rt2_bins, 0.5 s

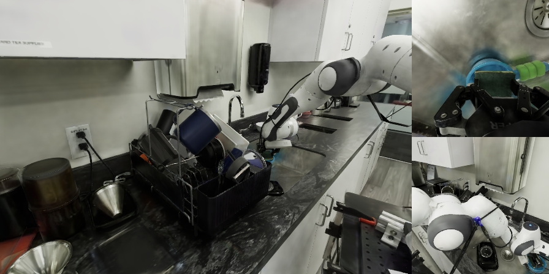R 584 -531 -83, 18 -22 -96, 78 62 0, 67. Camera 251 562 442, 55 -77 -34, -82 -58 -1

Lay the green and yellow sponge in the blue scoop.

0 129 127 123 128 127 128 28
